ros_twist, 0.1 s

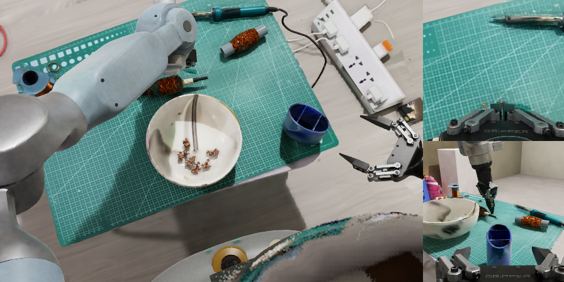R 272 -300 124, 73 61 -31, 64 -77 0, 85. L 561 -39 15, 20 -6 -98, -26 -97 1, 4. Camera 107 40 1080, 25 -9 -97, -34 -94 0

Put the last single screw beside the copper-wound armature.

right_twist: {linear: {x: 0.000, y: 0.000, z: 0.000}, angular: {x: 0.00, y: 0.00, z: 0.00}}
right_gripper: {position: 0.085}
left_twist: {linear: {x: 0.003, y: 0.004, z: -0.002}, angular: {x: 0.00, y: 0.00, z: 0.00}}
left_gripper: {position: 0.019}
